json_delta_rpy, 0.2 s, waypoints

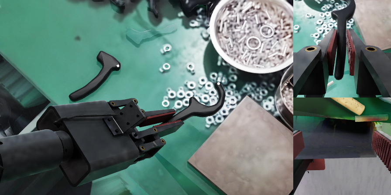R 443 -436 139, 1 -1 -100, 0 -100 1, 86. L 556 -30 71, 68 -21 -70, -27 -96 2, 13. Camera 342 -182 849, 27 24 -93, 66 -75 -1

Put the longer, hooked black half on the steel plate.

{"right": {"position": {"x": -2.0, "y": 0.0, "z": -1.0}, "rotation": {"roll": 0.0, "pitch": 0.1, "yaw": 0.0}}, "left": {"position": {"x": 5.0, "y": -66.2, "z": 2.5}, "rotation": {"roll": 0.2, "pitch": -0.5, "yaw": -0.9}, "grip": 0.00}}
